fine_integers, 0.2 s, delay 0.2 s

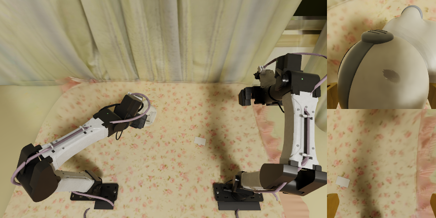R 279 -349 297, 47 2 -88, 3 -100 -1, 94. L 301 154 162, 68 -2 -73, -27 -94 -22, 87. Camera -169 -1 877, 57 1 -82, 1 -100 -1
27914,-34912,29739,-30339,-504,-7563,9400,30114,15410,16225,-27798,5093,-11004,8707

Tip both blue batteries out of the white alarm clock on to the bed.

27919,-34912,29751,-30337,-502,-7573,9400,27591,13431,16826,-30953,99,-11399,4663
